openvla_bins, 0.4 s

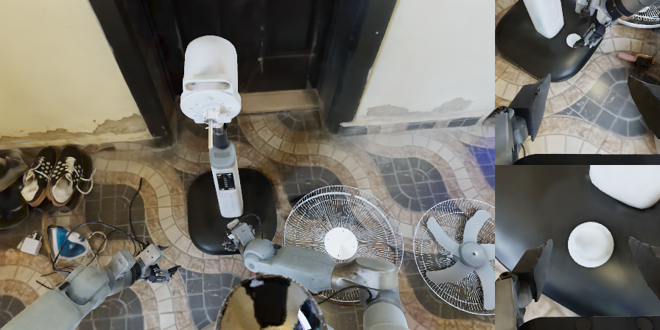R -52 248 1529, -30 -8 95, 83 -51 22, 69. L -221 271 1222, 51 -4 86, 63 70 -34, 69. Camera 1564, -2 -42 -91

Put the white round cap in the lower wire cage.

124 129 139 128 127 128 75 128 128 128 128 128 128 192
